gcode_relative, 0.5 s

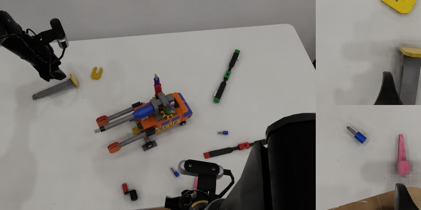R 153 -83 56, 41 -10 -91, -26 -96 -1, 27. L 550 250 80, 16 -31 -94, -95 -32 -5, 44. Camera 19 24 718, 51 -6 -86, -11 -99 0

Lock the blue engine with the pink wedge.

T1 G91 G1 X0.0 Y0.0 Z0.0 A0.0 B0.0 C0.0 S26.2
T2 G91 G1 X-0.6 Y-4.8 Z-1.5 A-2.5 B-0.3 C-2.3 S44.6
